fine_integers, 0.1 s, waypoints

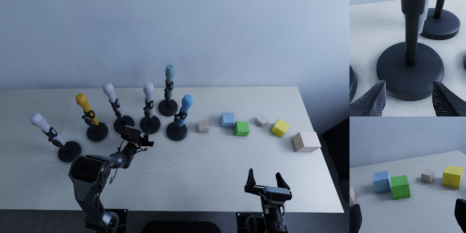R 178 -319 198, 97 -9 -20, -11 -99 -8, 100. L 410 202 68, 83 -22 -50, -26 -97 -1, 49. Camera 4 1 967, 48 4 -87, 2 -100 -3
17843,-31931,19831,24244,-2105,19772,9980,41005,20169,6774,25994,-3490,14936,4866

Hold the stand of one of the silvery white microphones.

17844,-31931,19832,24244,-2105,19772,9980,42009,19992,6174,25906,-3531,14958,4777
